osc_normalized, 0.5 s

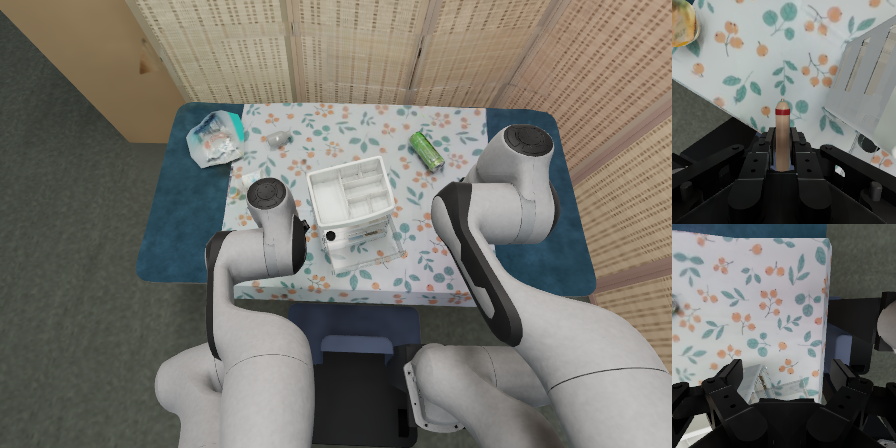R 333 -245 318, 0 -2 -100, -100 -1 0, 85. L 302 172 204, 4 2 -100, 55 -84 0, 14. Camera 25 30 1059, 37 2 -93, 3 -100 -1

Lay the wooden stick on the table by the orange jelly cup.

[0.000, 0.000, 0.000, 0.000, 0.000, 0.000, -1.00, 0.381, 0.595, -0.480, -0.001, 0.001, 0.022, 1.00]
